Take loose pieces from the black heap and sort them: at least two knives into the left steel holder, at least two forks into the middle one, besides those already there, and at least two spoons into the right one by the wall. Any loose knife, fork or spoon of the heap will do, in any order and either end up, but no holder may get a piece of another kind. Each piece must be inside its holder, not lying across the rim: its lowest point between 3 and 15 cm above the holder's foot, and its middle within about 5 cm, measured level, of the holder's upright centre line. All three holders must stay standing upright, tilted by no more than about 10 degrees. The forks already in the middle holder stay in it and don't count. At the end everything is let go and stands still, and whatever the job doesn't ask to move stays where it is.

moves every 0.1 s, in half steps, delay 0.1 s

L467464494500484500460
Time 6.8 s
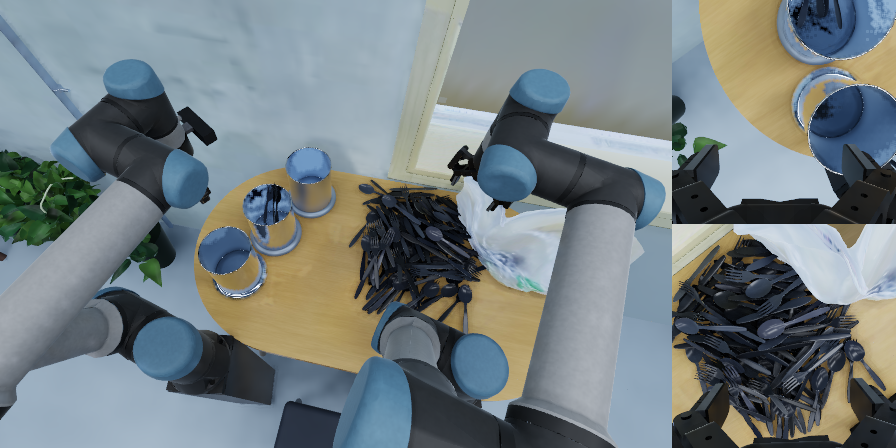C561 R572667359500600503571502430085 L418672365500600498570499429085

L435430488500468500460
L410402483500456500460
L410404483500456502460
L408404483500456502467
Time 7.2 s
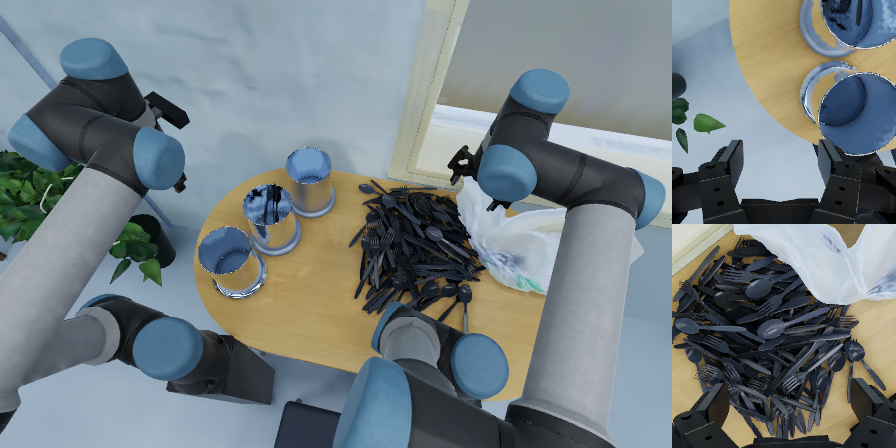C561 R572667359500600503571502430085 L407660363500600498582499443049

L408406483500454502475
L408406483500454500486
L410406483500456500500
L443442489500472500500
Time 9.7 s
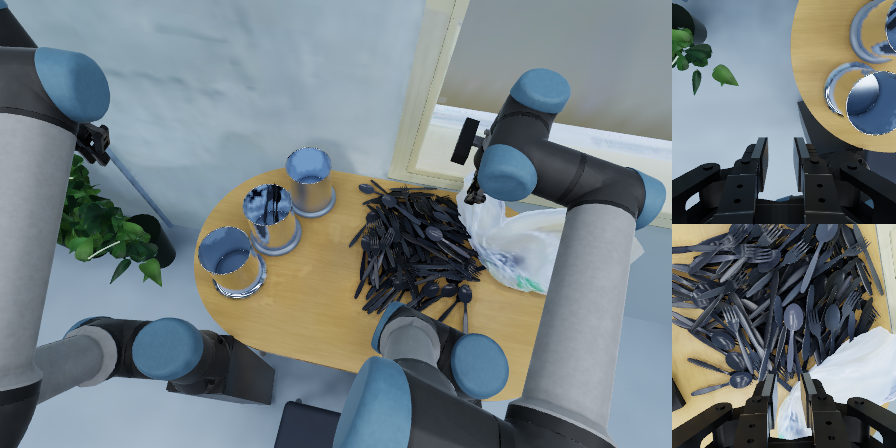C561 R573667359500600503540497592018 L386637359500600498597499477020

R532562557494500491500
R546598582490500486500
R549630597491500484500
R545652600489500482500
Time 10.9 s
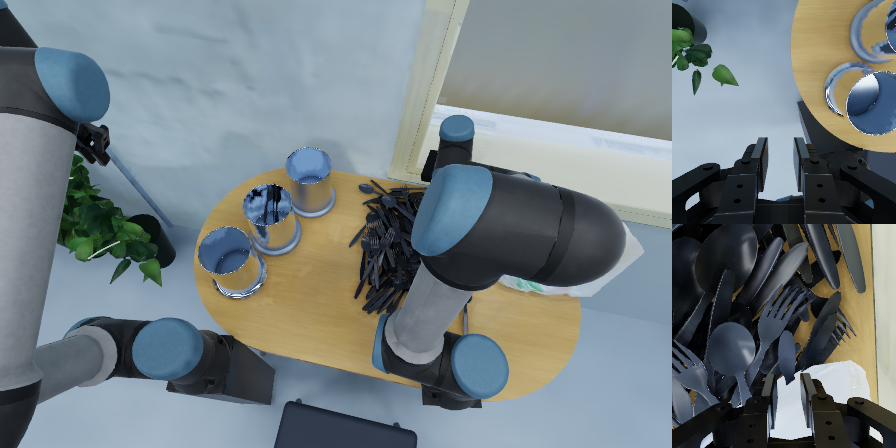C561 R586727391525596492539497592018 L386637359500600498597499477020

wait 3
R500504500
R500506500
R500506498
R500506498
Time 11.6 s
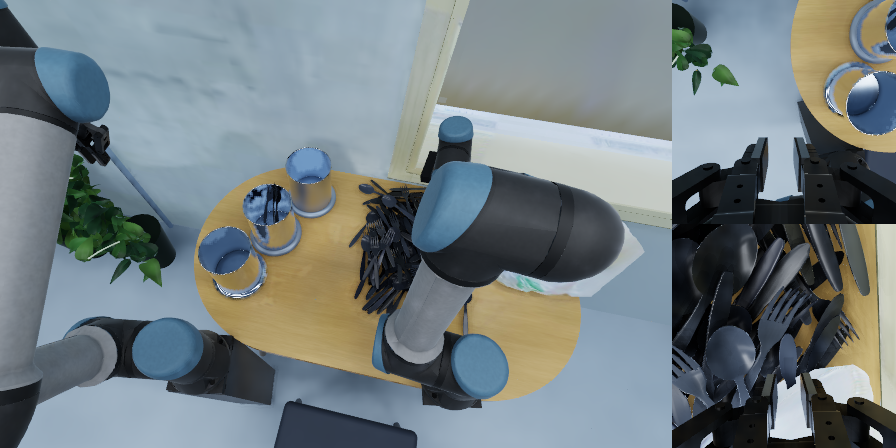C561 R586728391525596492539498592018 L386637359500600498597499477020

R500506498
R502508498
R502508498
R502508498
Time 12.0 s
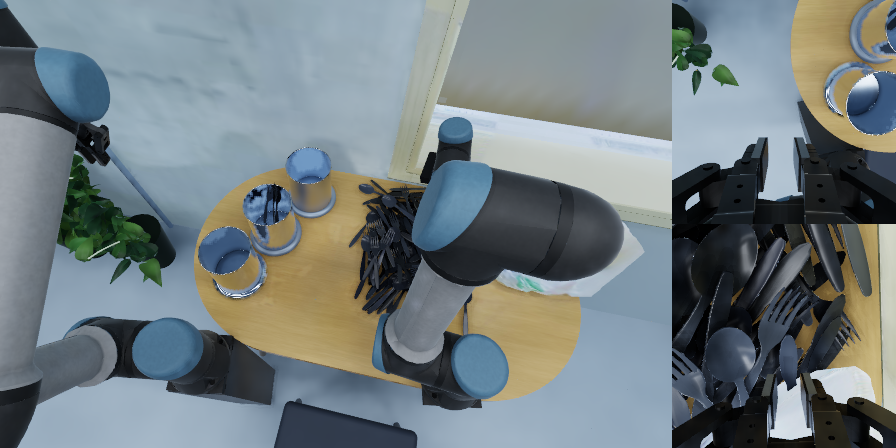C561 R586729391525596492539498592018 L386637359500600498597499477020

R502508498
R503508496
R503508496
R503508496
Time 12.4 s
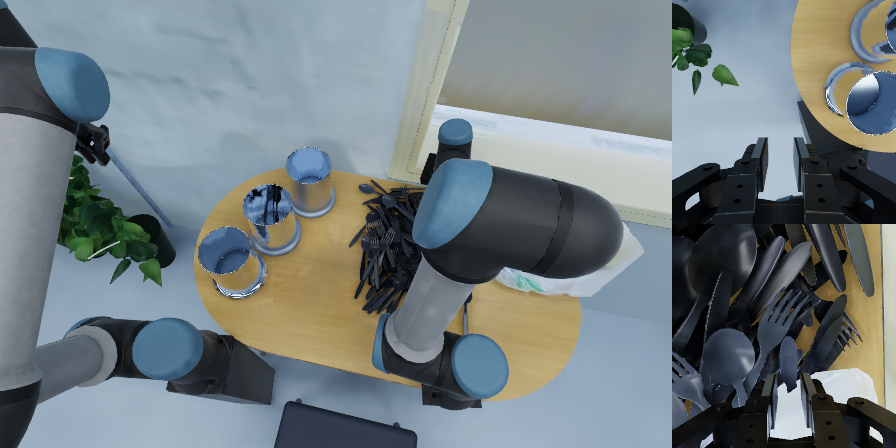C561 R586730391525596492539498592018 L386637359500600498597499477020

R502508498
R502508498
R502508498
R502508498
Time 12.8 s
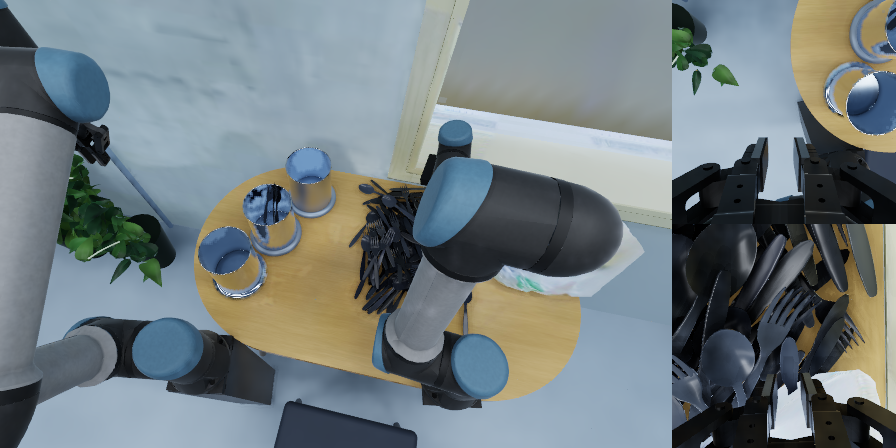C561 R587731390525596492539498592018 L386637359500600498597499477020

R502506498
R502506498
R503506496
R503508496
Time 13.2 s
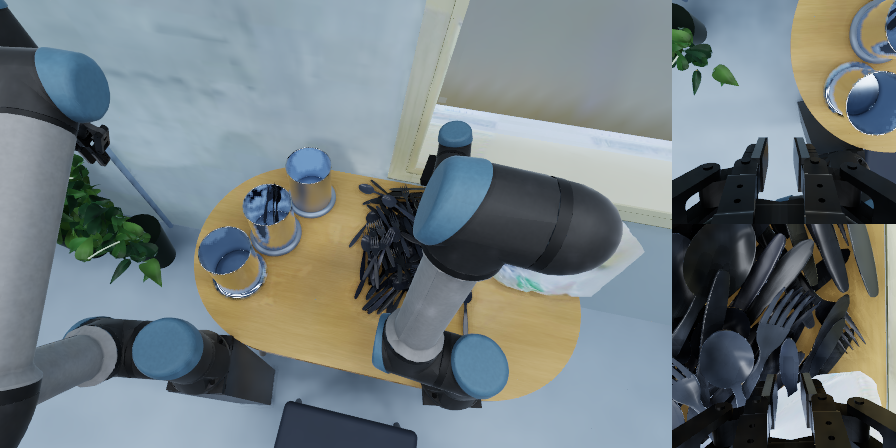C561 R587732390525596492539498592018 L386637359500600498597499477020

R503508496
R502508498
R502508498
R504508499
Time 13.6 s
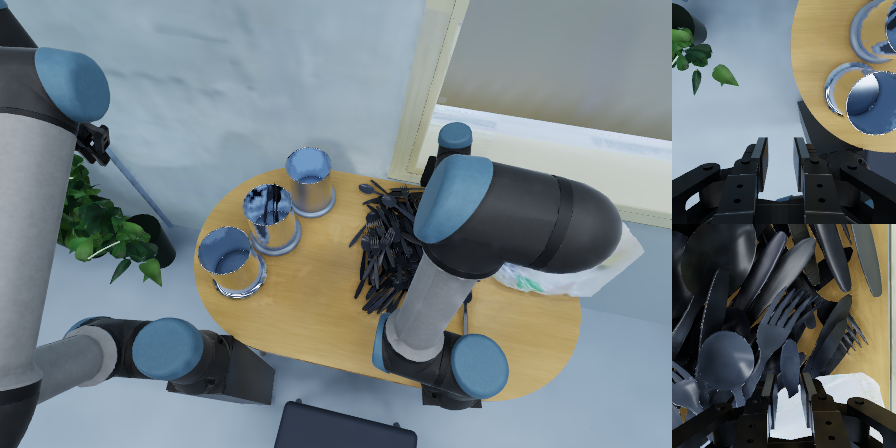C561 R587732390525596492539498592018 L386637359500600498597499477020

R504508499
R503508496
R503508496
R503510496
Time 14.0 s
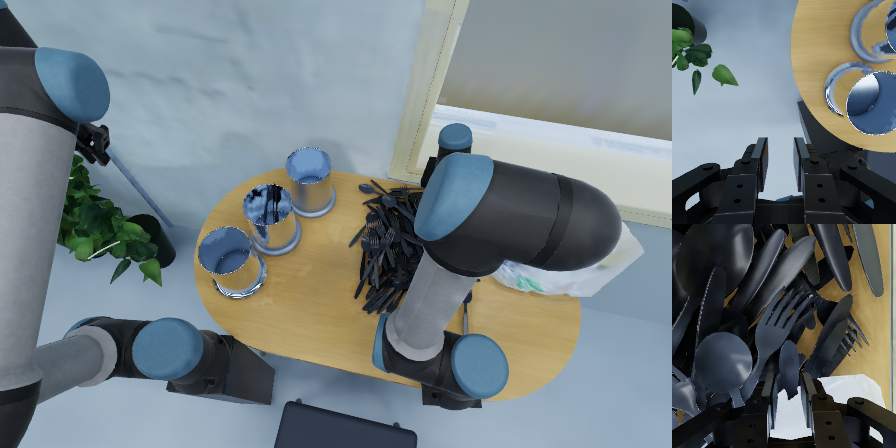C561 R587733390525596492539498592018 L386637359500600498597499477020

R504510499
R502508498
R502508498
R502506500
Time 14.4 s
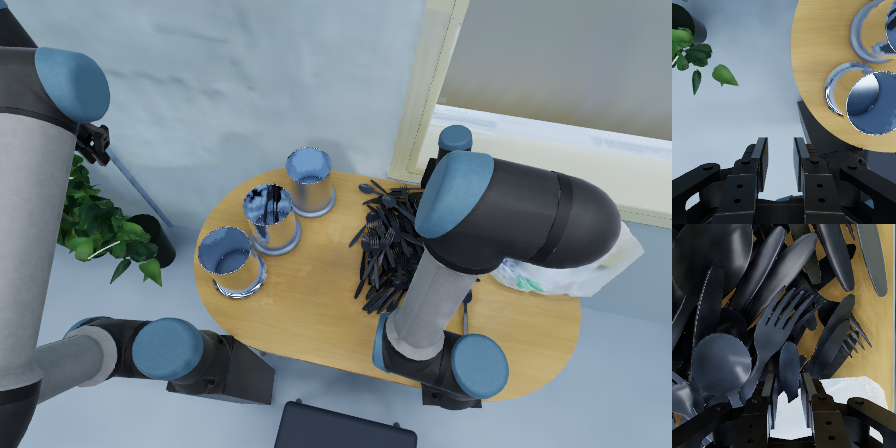C561 R588734390525596492539498592018 L386637359500600498597499477020

R502506502
R501502504
R501502504
R501502504
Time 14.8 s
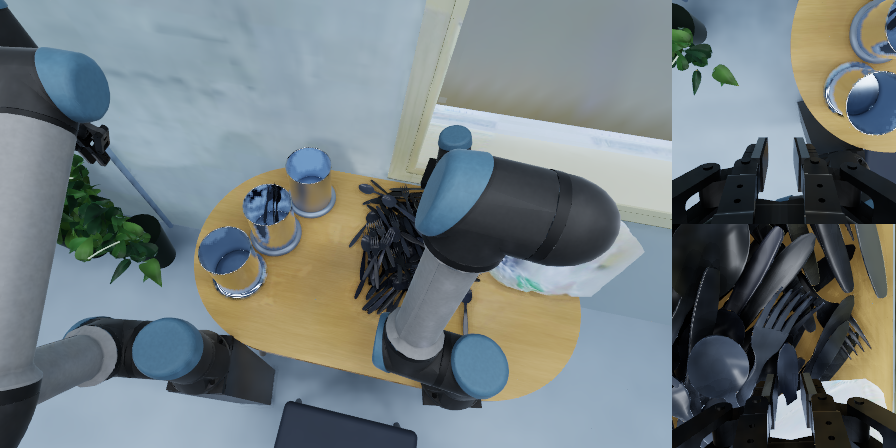C561 R588735391525596492539498592018 L386637359500600498597499477020

R501502504
R499502504
R499502506
R497502506
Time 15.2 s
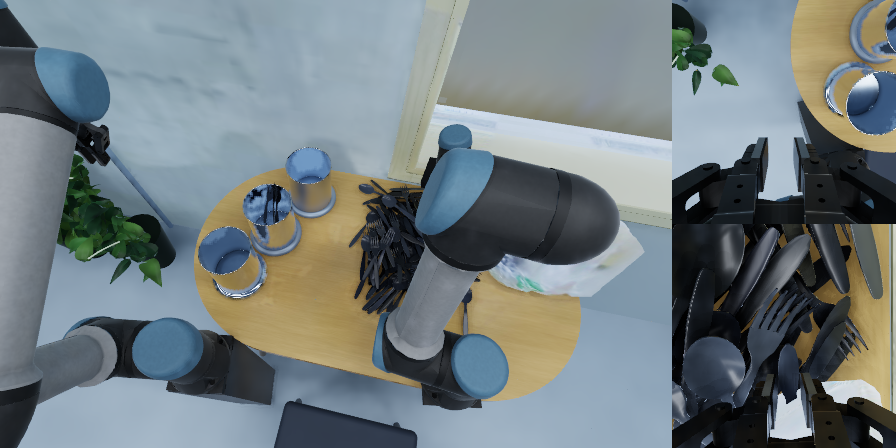C561 R588735391525596492539498592018 L386637359500600498597499477020

R497502506
R497502506
R497502506
R497502506
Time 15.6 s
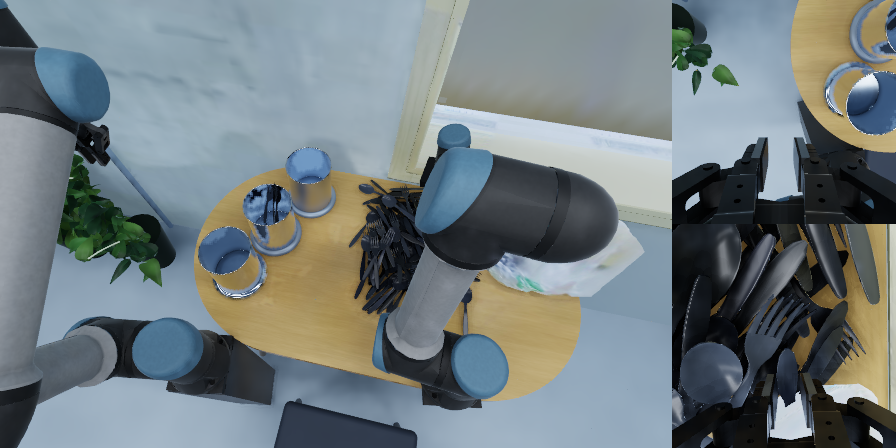C561 R587735392525596492539498592018 L386637359500600498597499477020

R495502505
R497502506
R497500504
hold
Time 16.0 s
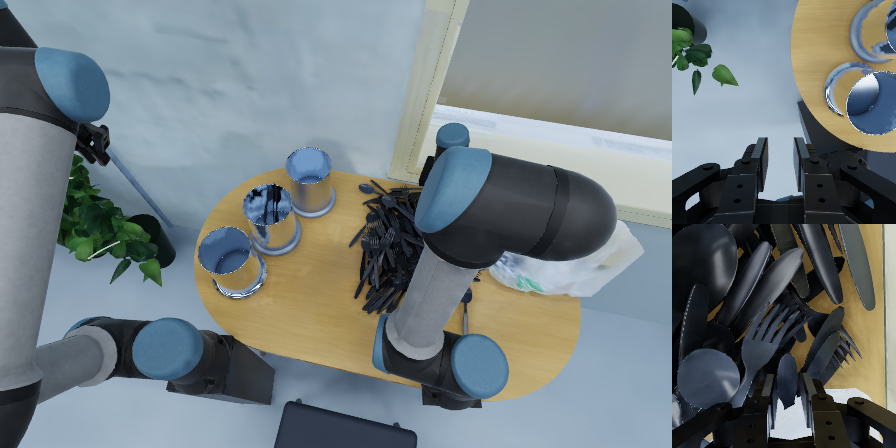C561 R587736393525596492539498592018 L386637359500600498597499477020

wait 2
R500502500
hold
R500504500
R500504500
R500504500
R500504500
R500504500
R500504500
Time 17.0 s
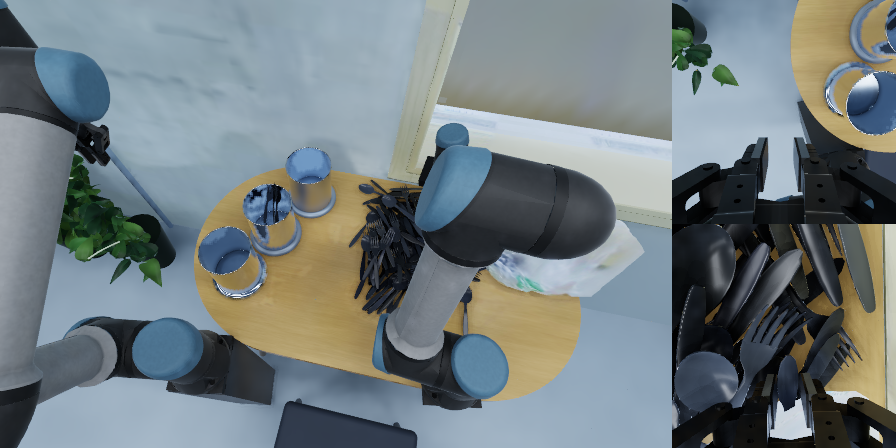C561 R587736393525596492539498592018 L386637359500600498597499477020

R500500500
hold
R500498500
hold
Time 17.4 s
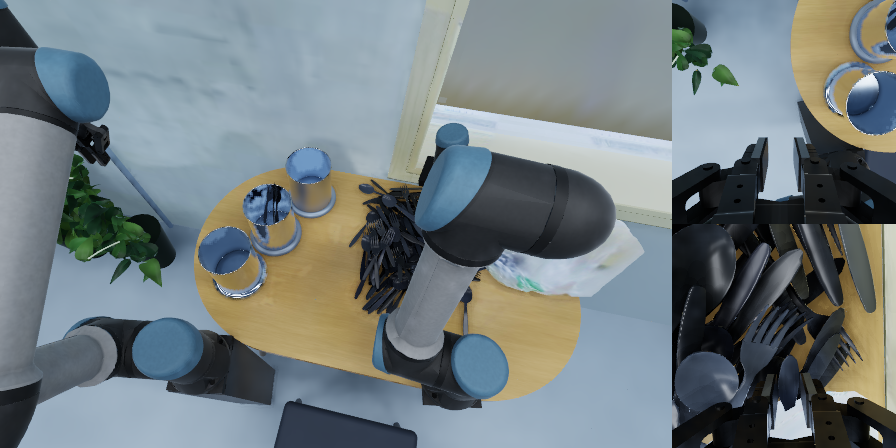C561 R587736393525596491539498592018 L386637359500600498597499477020

hold
R500498502498502502500
R498498502493502503500
R498498502493502503500
hold
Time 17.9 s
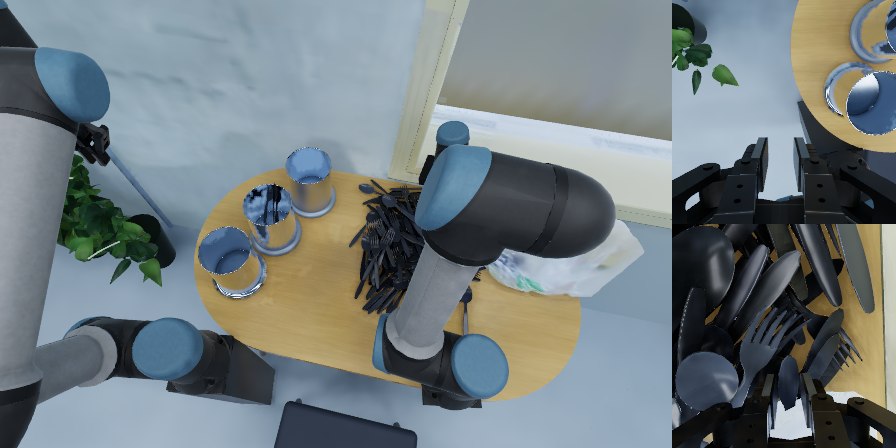C561 R587736393524596489540500592018 L386637359500600498597499477020

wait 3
R500502500
R502504500
hold
hold
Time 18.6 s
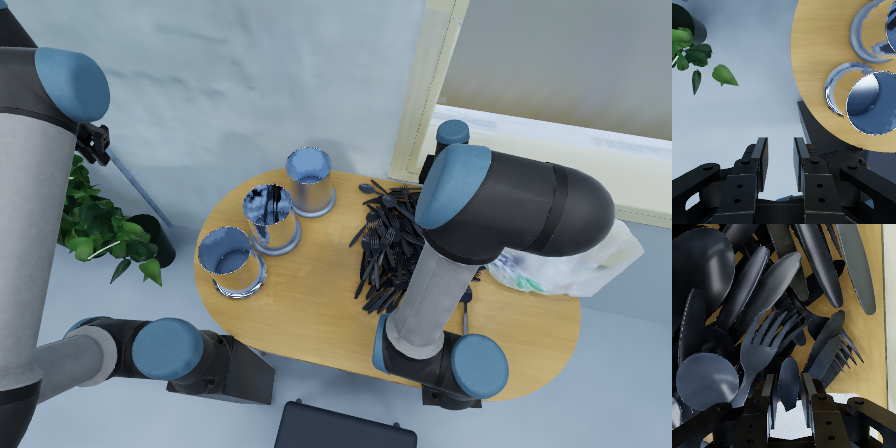C561 R587736393524596488540501592018 L386637359500600498597499477020

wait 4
R500502500500500500490
R500502500500500500490
R500500500500500500491
R500500500500500500494
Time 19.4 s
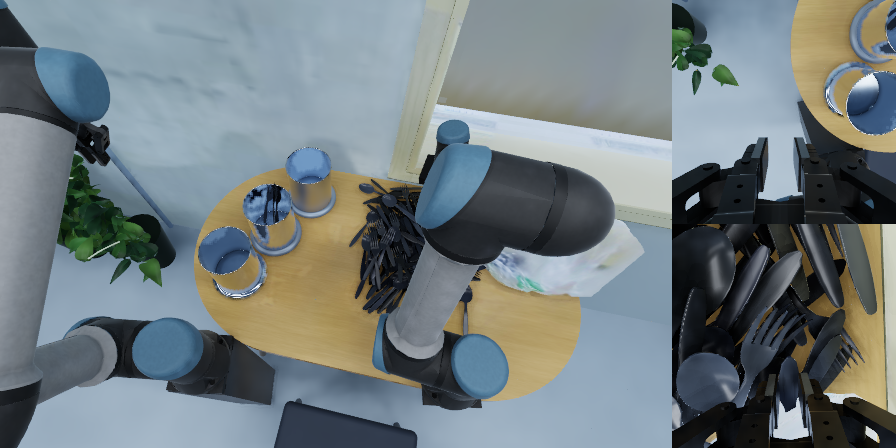C561 R587736393524596488540501592014 L386637359500600498597499477020

R500500500500500500494
R498492498500500500494
R498494498
R500496500
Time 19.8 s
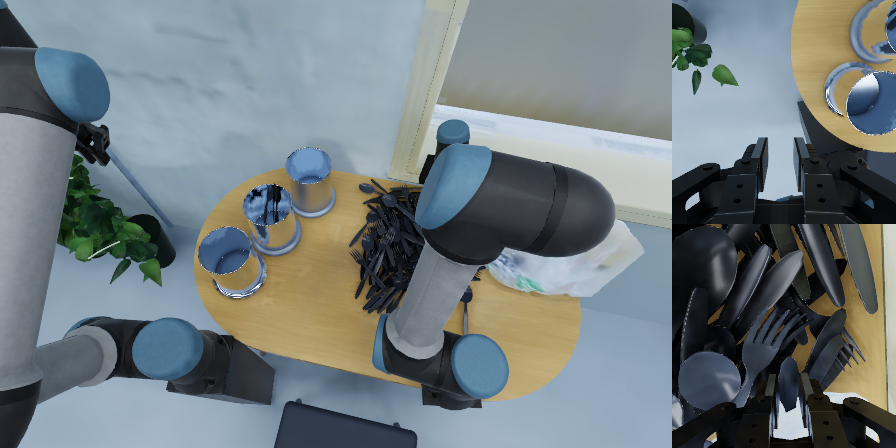C561 R587736393524596488540502592014 L386637359500600498597499477020

hold
hold
hold
hold
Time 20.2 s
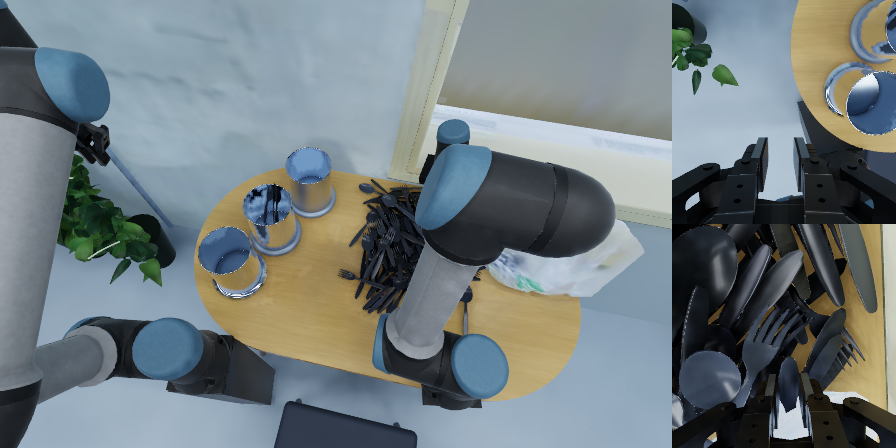C561 R587736393524596488540502592014 L386637359500600498597499477020

hold
hold
hold
hold
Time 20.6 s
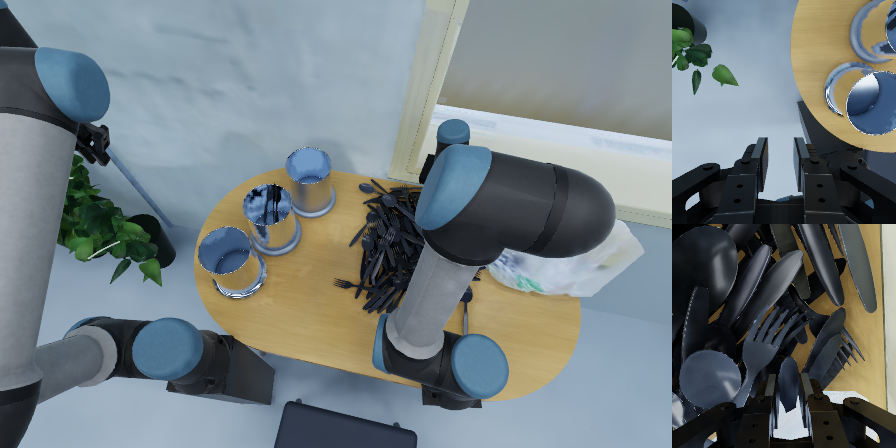C561 R587735393524596488540501592014 L386637359500600498597499477020

R496484501504500509485
R492470501509500520490
R465454502512500525490
R441450499510500522490
